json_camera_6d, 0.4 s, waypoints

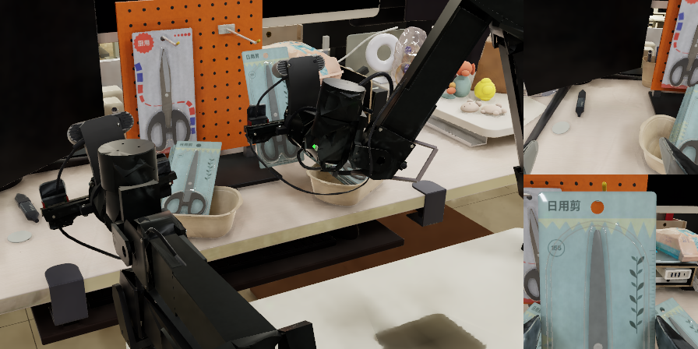R 23 -109 1065, -41 -41 82, 91 -17 37, 79. L -221 4 895, -45 -29 84, 88 -27 39, 89. Camera 517, 0 -92 -40
{"right": {"position": [0.023, -0.109, 1.065], "rotation": [0.010, -0.896, -0.444, 0.914, -0.172, 0.368], "gripper": 0.079}, "left": {"position": [-0.221, 0.004, 0.895], "rotation": [-0.112, -0.920, -0.375, 0.884, -0.265, 0.386], "gripper": 0.089}}

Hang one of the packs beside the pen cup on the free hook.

{"right": {"position": [0.021, -0.133, 1.073], "rotation": [0.015, -0.896, -0.443, 0.912, -0.169, 0.373], "gripper": 0.068}, "left": {"position": [-0.221, 0.004, 0.895], "rotation": [-0.112, -0.920, -0.375, 0.884, -0.265, 0.386], "gripper": 0.089}}
